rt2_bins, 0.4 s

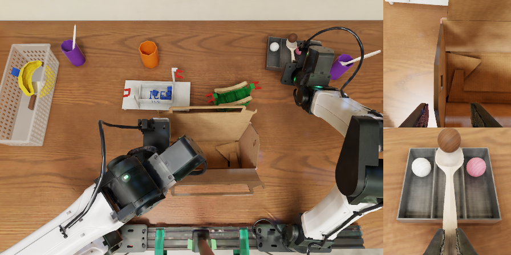R 510 -302 89, 76 -11 -64, -15 -99 0, 10. L 198 102 197, 50 3 -86, 4 -100 0, 35. Camera 61 33 788, 33 -1 -94, 0 -100 1

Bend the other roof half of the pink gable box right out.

0 128 128 128 128 128 128 255 129 128 125 128 128 128 156
